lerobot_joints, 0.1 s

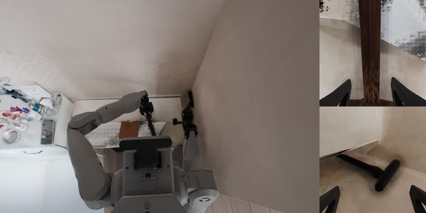R joints 24 1 -6 129 88 5 53, 453 -250 115, 79 0 -61, 61 1 79, 89. L joints 61 32 -90 -87 -15 -21 78, 500 33 23, -24 -6 -97, -24 97 0, 52. Camera 42 -43 1343, 36 -1 -93, -4 -100 0
{"right_j1.pos": 23.6, "right_j2.pos": 0.6, "right_j3.pos": -5.6, "right_j4.pos": 129.1, "right_j5.pos": 87.8, "right_j6.pos": 4.6, "right_j7.pos": 52.9, "right_grip.pos": 99, "left_j1.pos": 61.0, "left_j2.pos": 31.6, "left_j3.pos": -89.7, "left_j4.pos": -86.9, "left_j5.pos": -15.2, "left_j6.pos": -20.7, "left_j7.pos": 77.6, "left_grip.pos": 57}

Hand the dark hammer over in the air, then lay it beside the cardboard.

{"right_j1.pos": 23.6, "right_j2.pos": 0.6, "right_j3.pos": -5.6, "right_j4.pos": 129.1, "right_j5.pos": 87.8, "right_j6.pos": 4.6, "right_j7.pos": 52.9, "right_grip.pos": 99, "left_j1.pos": 60.8, "left_j2.pos": 31.5, "left_j3.pos": -89.9, "left_j4.pos": -86.7, "left_j5.pos": -15.4, "left_j6.pos": -21.2, "left_j7.pos": 77.5, "left_grip.pos": 10}
